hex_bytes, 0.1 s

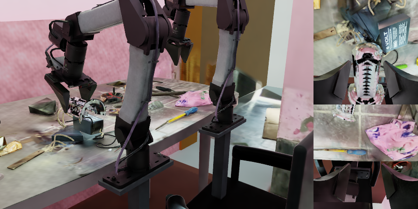R 93 241 1363, -21 97 14, 57 1 82, 65. L -252 310 980, -28 93 25, 66 -1 75, 69. Camera 443, 0 30 95, 100 0 0

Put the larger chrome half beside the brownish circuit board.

8008008008008008003EE84C94381C8557DF711AE8
